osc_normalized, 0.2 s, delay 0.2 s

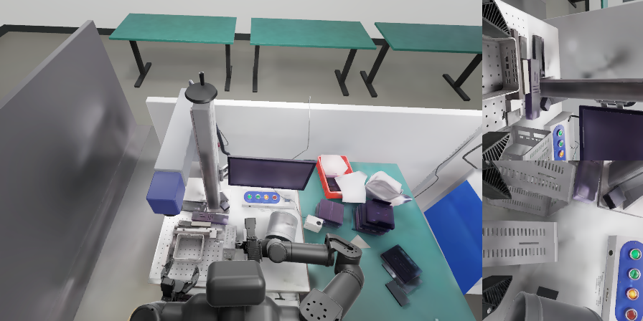R 377 -60 141, 46 7 -88, 13 -99 0, 92. L 261 226 191, 95 -12 -29, -13 -99 1, 108. Camera -72 -17 1323, 63 2 -77, 5 -100 2

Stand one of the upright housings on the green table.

[0.014, 0.007, -0.035, 0.000, 0.000, 0.000, -0.70, 0.000, 0.000, 0.000, 0.000, 0.000, 0.000, -1.00]
